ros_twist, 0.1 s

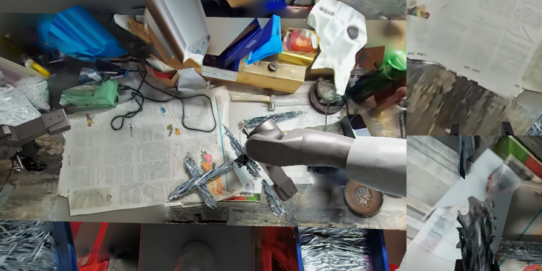R 346 -139 59, 3 5 -100, -59 81 3, 26. L 319 409 162, 0 0 -100, -87 -49 0, 44. Camera 219 -18 932, 21 1 -98, 3 -100 0

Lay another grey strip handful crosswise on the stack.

right_twist: {linear: {x: -0.100, y: 0.277, z: -0.004}, angular: {x: 0.02, y: 0.06, z: -0.15}}
right_gripper: {position: 0.000}
left_twist: {linear: {x: 0.000, y: 0.000, z: 0.000}, angular: {x: 0.00, y: 0.00, z: 0.00}}
left_gripper: {position: 0.046}
